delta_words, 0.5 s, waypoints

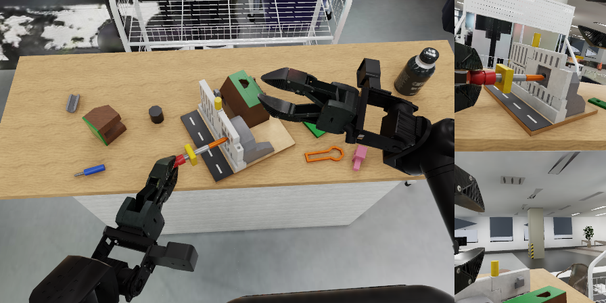R 65 516 392, -95 -3 30, -4 100 -2, 52. L -115 653 302, 30 21 93, 15 95 -27, 18. Camera 827, 0 89 45, 100 0 0

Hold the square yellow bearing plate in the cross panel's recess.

R right 0 close 1 L right 11 up 1 away 6 tipaway 0 close 18
